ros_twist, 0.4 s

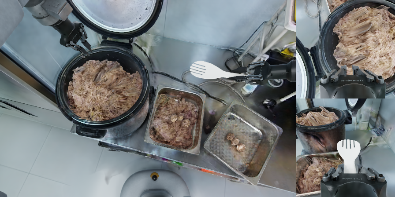R 513 -291 329, 33 72 -61, 90 -43 -1, 32. L 595 261 388, 9 -20 -97, -83 52 -19, 16. Camera 180 52 876, 40 -1 -91, -4 -100 0

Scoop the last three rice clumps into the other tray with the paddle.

right_twist: {linear: {x: 0.017, y: -0.003, z: 0.011}, angular: {x: 0.05, y: -0.03, z: -0.01}}
right_gripper: {position: 0.000}
left_twist: {linear: {x: 0.000, y: 0.000, z: 0.000}, angular: {x: 0.00, y: 0.00, z: 0.00}}
left_gripper: {position: 0.016}
